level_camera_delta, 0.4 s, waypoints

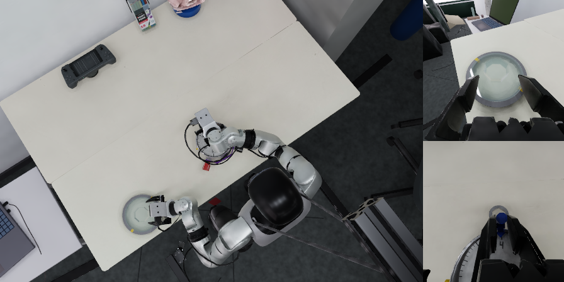R -41 1343 345, -34 71 62, 87 -2 50, 16. L -234 1387 17, -86 50 -10, -12 -1 99, 68. Camera 1440, -1 98 20, 100 1 0

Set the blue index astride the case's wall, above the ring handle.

R500500500501500500488 L500500500500500500501
